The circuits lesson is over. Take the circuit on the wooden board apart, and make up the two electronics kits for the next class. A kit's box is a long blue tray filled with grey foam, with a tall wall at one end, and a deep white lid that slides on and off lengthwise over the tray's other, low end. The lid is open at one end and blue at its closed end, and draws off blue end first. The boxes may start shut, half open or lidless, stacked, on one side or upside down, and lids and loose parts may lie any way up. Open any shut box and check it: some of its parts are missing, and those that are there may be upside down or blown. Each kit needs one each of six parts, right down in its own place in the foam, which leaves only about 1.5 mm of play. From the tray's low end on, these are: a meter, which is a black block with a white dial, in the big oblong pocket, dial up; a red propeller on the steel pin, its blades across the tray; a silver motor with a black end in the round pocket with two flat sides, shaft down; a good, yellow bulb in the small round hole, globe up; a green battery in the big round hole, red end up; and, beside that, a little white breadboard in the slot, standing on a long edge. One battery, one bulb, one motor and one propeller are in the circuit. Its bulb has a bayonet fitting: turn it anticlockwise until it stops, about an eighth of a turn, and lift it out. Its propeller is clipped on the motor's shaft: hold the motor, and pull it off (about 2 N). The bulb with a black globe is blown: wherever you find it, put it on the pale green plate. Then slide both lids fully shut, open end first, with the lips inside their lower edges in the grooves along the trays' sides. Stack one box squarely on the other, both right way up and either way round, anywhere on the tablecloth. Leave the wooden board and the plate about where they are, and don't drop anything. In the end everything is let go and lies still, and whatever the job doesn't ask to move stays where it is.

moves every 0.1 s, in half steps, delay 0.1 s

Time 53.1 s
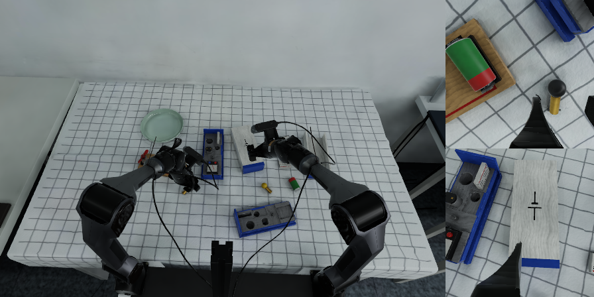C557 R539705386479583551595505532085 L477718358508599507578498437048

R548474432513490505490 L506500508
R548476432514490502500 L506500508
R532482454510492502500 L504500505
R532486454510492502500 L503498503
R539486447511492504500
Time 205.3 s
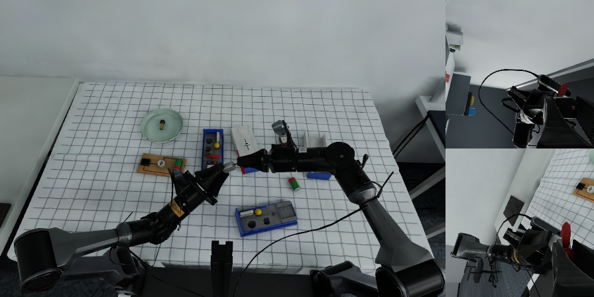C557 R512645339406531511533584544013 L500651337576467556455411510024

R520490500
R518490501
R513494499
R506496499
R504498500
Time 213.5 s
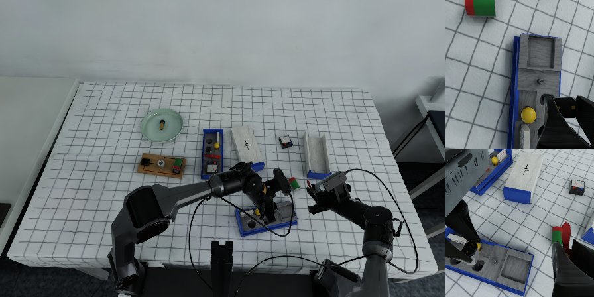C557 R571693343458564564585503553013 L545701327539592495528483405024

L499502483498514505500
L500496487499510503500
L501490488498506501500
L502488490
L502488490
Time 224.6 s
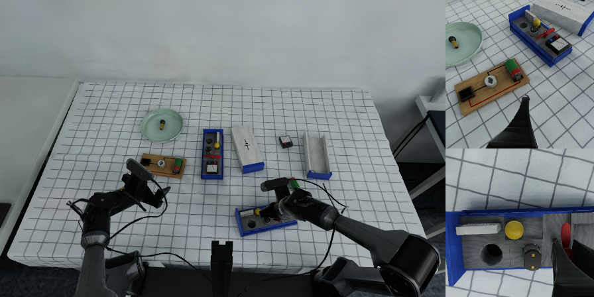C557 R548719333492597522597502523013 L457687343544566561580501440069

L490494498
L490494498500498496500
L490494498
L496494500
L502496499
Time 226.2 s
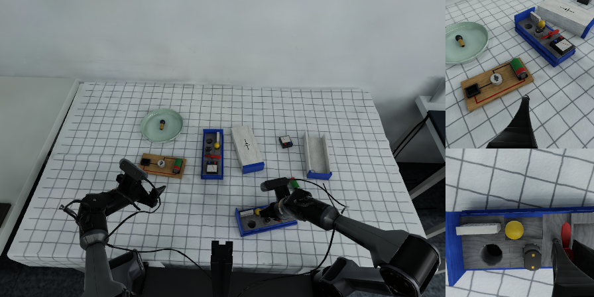C557 R548719333492597523597502523013 L454686343545565562581500442069

R499510507
R499514503
R503516497
R505518496
R505520496
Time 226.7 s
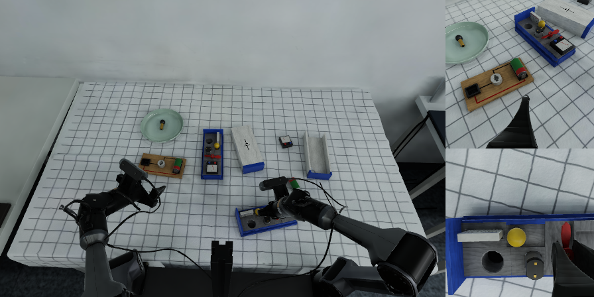C557 R547720335491596525597503524013 L454686343544565562581500442069

R500500500500500500500
hold
R502500499
hold
R503502497
R502504495
R504504494
R506506493
R506508493
R507508490499500498500
R507512492
R507516492
R506520493
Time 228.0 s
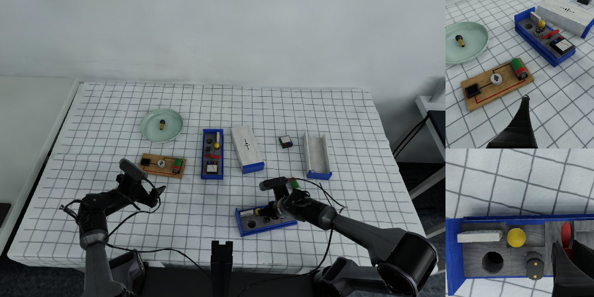C557 R547720335491596526597502523013 L454686343544565562581500442069

R500500500500500500500
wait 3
R501490497
R501478497
R504484494
R508492490497500497500
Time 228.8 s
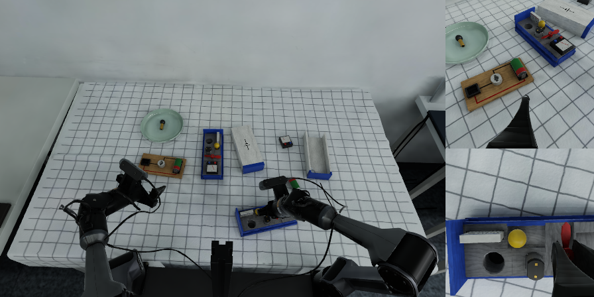C557 R547719335492596526597502524013 L454686343544565562581500442069

R508500490
R507506490
R505504491
R505504491
R506504493
R506504493
R506504493
R506504493
R504502494
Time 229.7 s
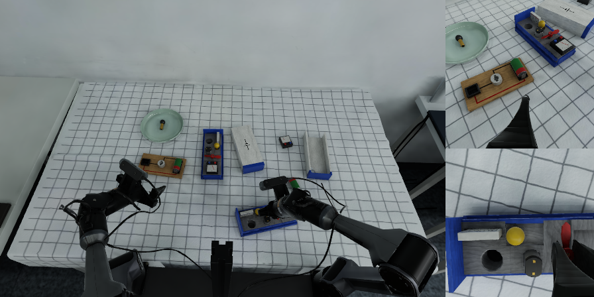C557 R547719334492596525597501524013 L454686343544565562581500442069

R502500495
hold
hold
hold
hold
hold
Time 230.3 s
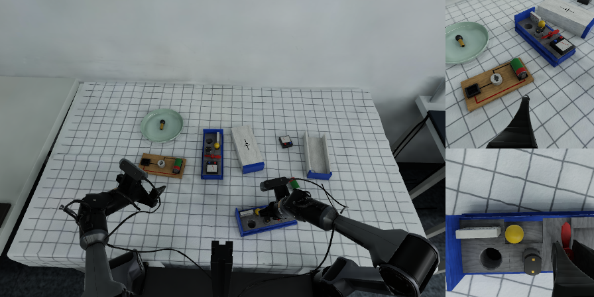C557 R548719334492597525597502523013 L454686343544565562581500442069

hold
R501504497500498500500
R501508497
R499510498
R496508502
R495510504
R500500500500500500500
R500500500
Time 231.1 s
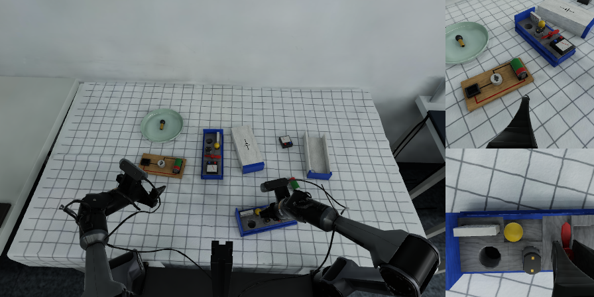C557 R548720333492597525597502524013 L454686343544565562581500442069

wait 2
R500502500
R499504503
R499506503
R497506503
R497508503
R496508506502500499500
R496512506
R496516506
R497520503
R499524503
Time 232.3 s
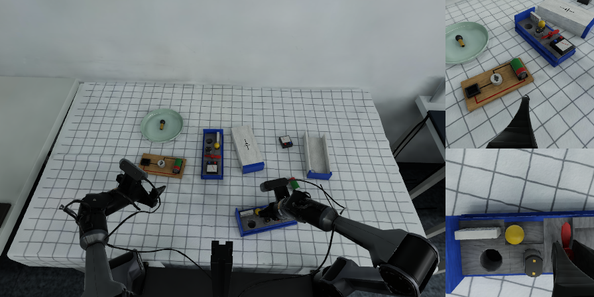C557 R547721334492596526597502523013 L454686343544565562581500442069

R501518502
R501514502
R501510502
R501508502
R501508502
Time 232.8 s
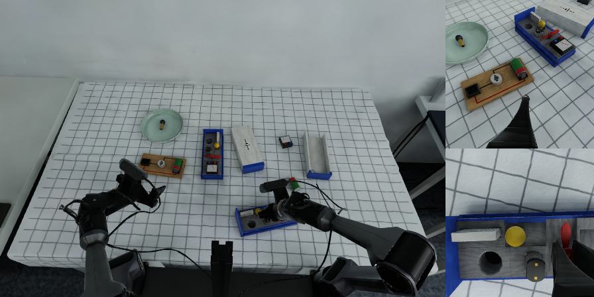C557 R547722334492596526597502523013 L454686343544565562581500442069

R501508502
R501506502
hold
hold
hold
R500504500500498500514 L505510520493490503500
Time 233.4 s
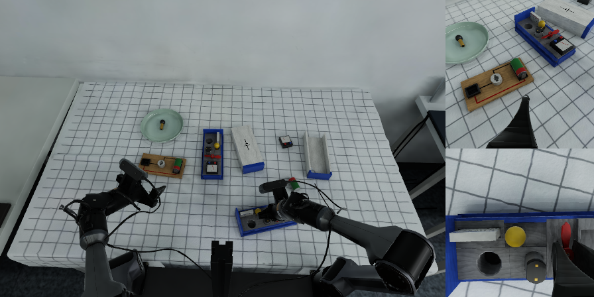C557 R547723334492596526597501524013 L454686343544565562581500442069

R500504500500498500508 L510520541482484508500
L509528562475474512494
R497496503 L502530572472468515494
R497496503 L504530575472468515488
R496496502 L507530576474470514488
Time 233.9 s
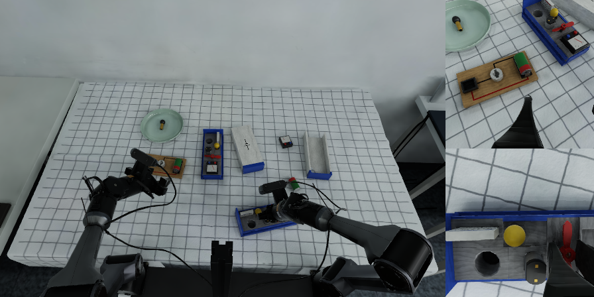C557 R548724333493597525597501524021 L458691354533578553588495453060

R498480496 L510530575474470514492
R500462491 L512530574474472514500
R508440488503500503500 L513532576474472514500
R512424483504498505500 L514538573472474515500
R526420490514492507540 L513546567472474515500
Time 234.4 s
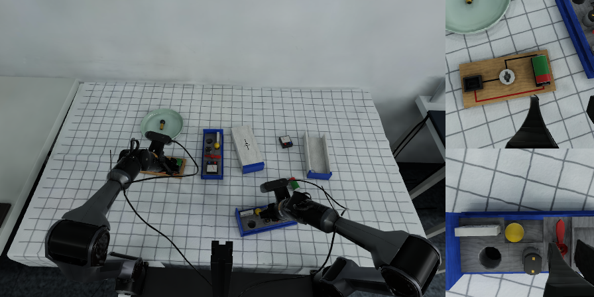C557 R548717333491596527597502525021 L462700371516591538596495472052

R537418498522488510540 L512550565474476514500
R530438504520490510535 L508538545483482510500
R539452508522488510516 L506536537488488508500
R550460512527486512506 L507536534490490507500
R554460521535482515500 L505524526494494505500
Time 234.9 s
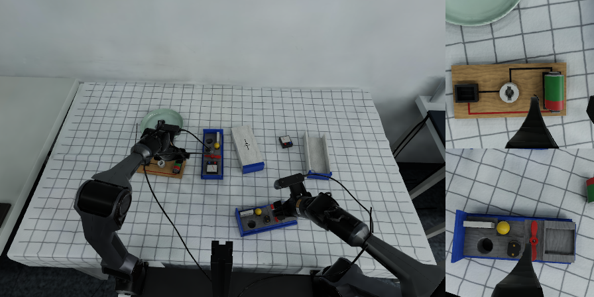C557 R555705334484590539595503533070 L464709382507597525599497485052

R549460526538480516500 L501510513
R529470520527484512500 L502498504
R524472520527484510500 L502494504
R524474518525486511500 L502494504
R524476518525486511500 L502494504
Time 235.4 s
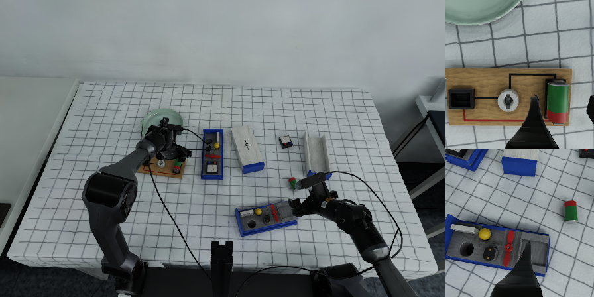C557 R565699339472580553590504543070 L465712384505597522599498487052

R511480510519486509500 L502494504
R507482506515486509500 L499496503
R504484505513488509500 L501496502
R503484503513490509500
R502484504513490509500
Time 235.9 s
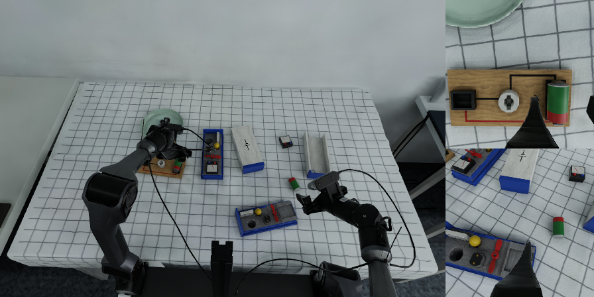C557 R569695342465571561587501549070 L465712384504597522599499486052

R502488504510490508500
R503488505509490509500
R497492503507492510500
R494492501504494509500
R491494500503496507500
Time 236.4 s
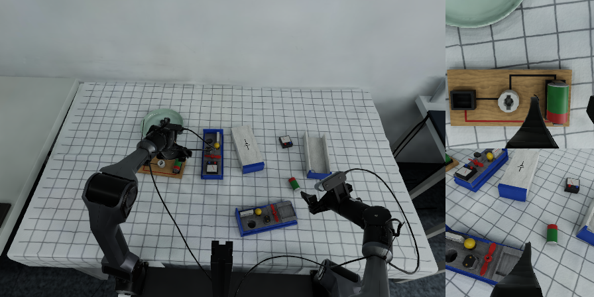C557 R572693343461565565585499552070 L465712384504597522599499486052

R490496498501498506500
R488498499501498506500
R490498498499498507500
R490498498
R493498499
